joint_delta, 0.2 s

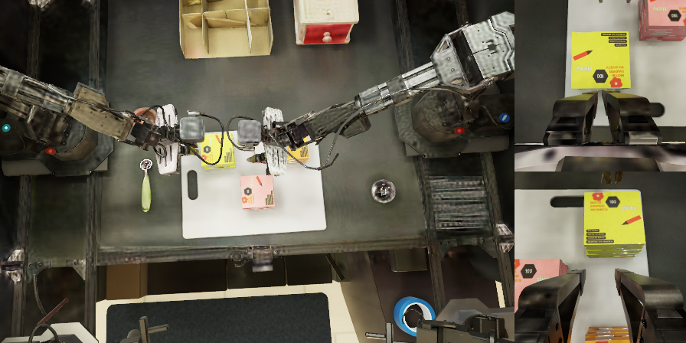R joints 11 11 24 -23 18 31, -78 17 88, -1 62 -79, 100 1 0, 31. L joints -17 -16 52 22 25 -37, -62 150 86, 1 -52 -85, -100 -2 0, 4. Camera -312 13 1002, 20 -1 -98, -5 -100 0

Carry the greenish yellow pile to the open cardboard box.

R495560502401442592501 L489548561622421366499
